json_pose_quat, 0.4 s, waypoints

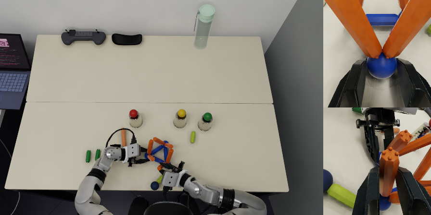R 223 5 81, 53 75 -39, 82 -34 47, 17. L 284 61 20, 4 -88 -48, -100 -4 -1, 34. Camera 39 2 1020, 42 -1 -91, -4 -100 -1
{"right": {"position": [0.223, 0.005, 0.081], "rotation": [0.115, -0.614, -0.563, -0.540], "gripper": 0.017}, "left": {"position": [0.284, 0.061, 0.020], "rotation": [0.350, 0.619, -0.598, 0.370], "gripper": 0.034}}

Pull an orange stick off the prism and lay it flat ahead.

{"right": {"position": [0.202, -0.005, 0.068], "rotation": [0.075, -0.425, -0.610, -0.664], "gripper": 0.000}, "left": {"rotation": [0.349, 0.620, -0.597, 0.371], "gripper": 0.000}}
